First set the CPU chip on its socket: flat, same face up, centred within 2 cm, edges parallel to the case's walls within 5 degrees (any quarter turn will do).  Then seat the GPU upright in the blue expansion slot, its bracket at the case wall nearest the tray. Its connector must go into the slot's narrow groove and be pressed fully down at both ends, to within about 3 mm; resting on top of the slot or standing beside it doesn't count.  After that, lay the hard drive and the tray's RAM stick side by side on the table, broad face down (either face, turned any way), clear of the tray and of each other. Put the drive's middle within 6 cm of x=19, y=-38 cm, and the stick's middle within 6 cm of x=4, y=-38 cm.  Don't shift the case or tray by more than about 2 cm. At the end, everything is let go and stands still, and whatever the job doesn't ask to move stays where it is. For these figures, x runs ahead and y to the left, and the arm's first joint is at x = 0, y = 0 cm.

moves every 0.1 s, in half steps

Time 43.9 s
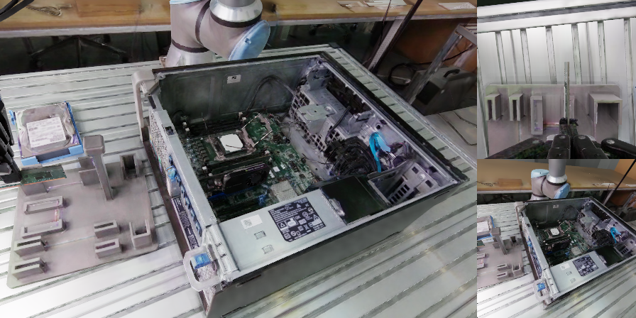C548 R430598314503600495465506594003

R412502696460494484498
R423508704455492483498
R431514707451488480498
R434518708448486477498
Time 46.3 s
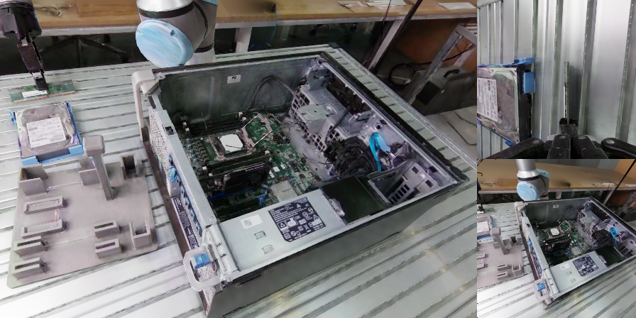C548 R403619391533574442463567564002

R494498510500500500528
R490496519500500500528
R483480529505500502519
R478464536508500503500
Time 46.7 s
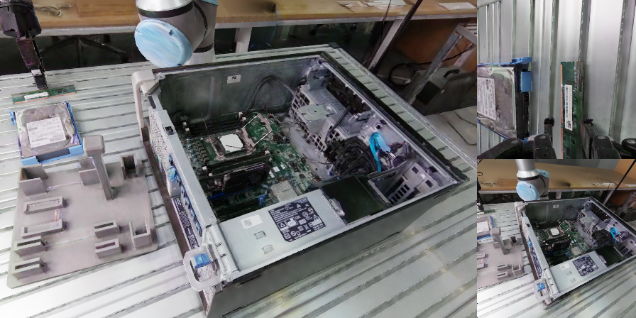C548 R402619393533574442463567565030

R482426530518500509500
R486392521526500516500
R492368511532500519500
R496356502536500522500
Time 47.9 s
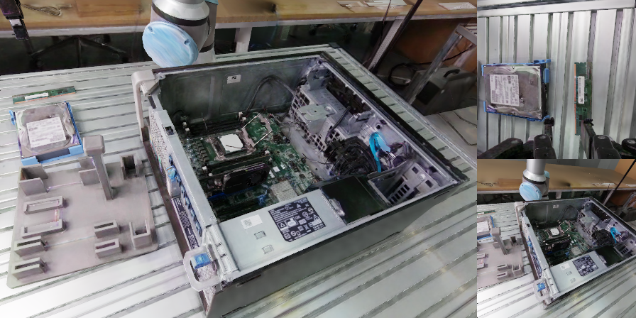C548 R400590396522590463455543578030

R499494498
R499494498
R499496498
R499496498
R499496498
R499496498
R499496498
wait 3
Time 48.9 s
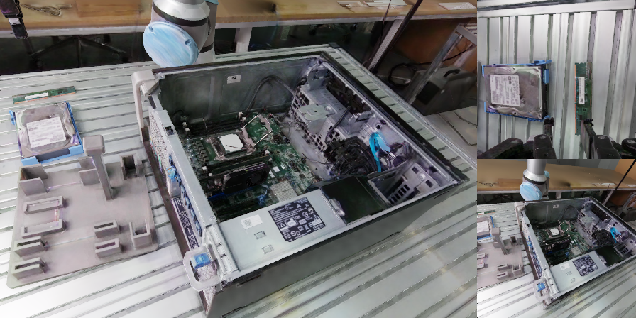C548 R400590396522591463455542579030

hold
hold
hold
hold
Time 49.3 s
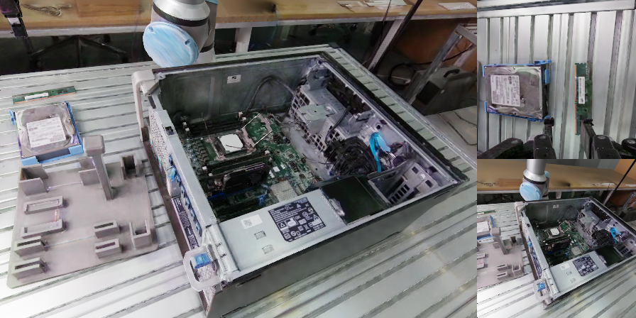C548 R400590396521591463455542579030

hold
hold
hold
hold
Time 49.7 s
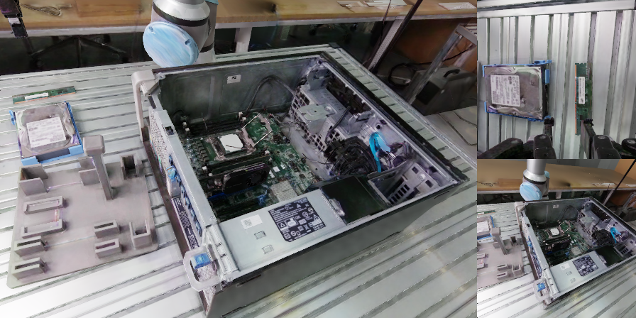C548 R400590396521591463455542579030

hold
hold
hold
hold
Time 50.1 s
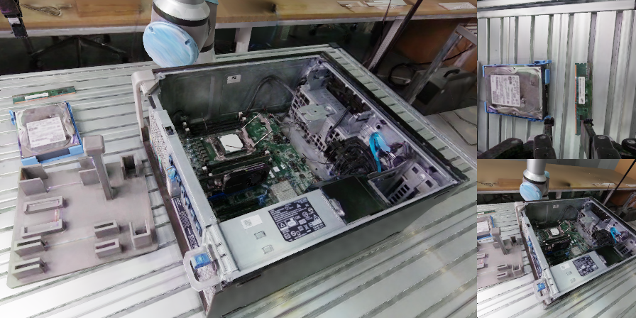C548 R400590396521591463455542579030

done
